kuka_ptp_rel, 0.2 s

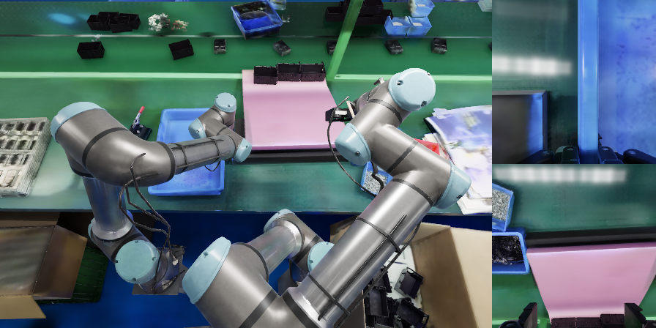R joints 45 -127 111 -95 -69 -41, 375 -333 424, 48 3 -88, -1 100 3, 87. L joints 51 -69 110 -127 -85 -41, 506 69 47, -1 11 -99, -3 99 11, 15. Camera -122 -46 1039, 49 1 -87, 1 -100 0

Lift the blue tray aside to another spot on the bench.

L: PTP_REL {A1 0.01, A2 -1.10, A3 -0.52, A4 1.58, A5 0.09, A6 0.04}
L: GRIP(0.2)
